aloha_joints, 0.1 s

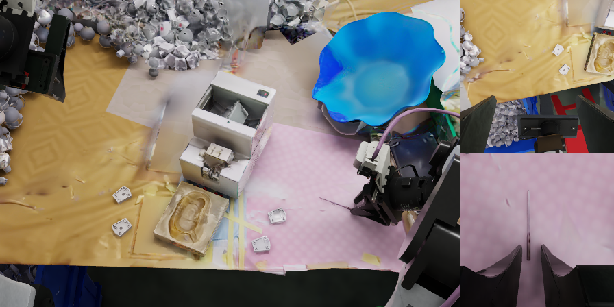R joints -18 123 81 -59 -51 -105, 370 -232 19, 12 78 -61, 99 -15 0, 21. L joints 12 85 110 -87 5 10, 274 277 318, 49 0 -87, 1 -100 0, 87. Camera -63 -99 802, 52 14 -84, 26 -97 0
[0.203, 1.478, 1.927, -1.515, 0.094, 0.168, 1.00, -0.315, 2.152, 1.408, -1.035, -0.898, -1.833, 0.24]

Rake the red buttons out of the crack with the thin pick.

[0.203, 1.478, 1.927, -1.515, 0.094, 0.168, 1.00, -0.315, 2.158, 1.407, -1.034, -0.895, -1.832, 0.25]
